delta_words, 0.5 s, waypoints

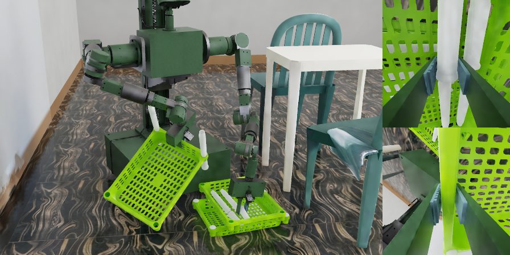R -43 708 1747, -1 82 57, -54 47 -70, 19. L 224 1020 1715, -17 98 -6, -93 -18 -32, 28. Camera 1111, 0 34 94, 100 0 0

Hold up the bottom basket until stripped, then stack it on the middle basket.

R tipaway 0 close 19 L up 2 tipaway 0 open 13
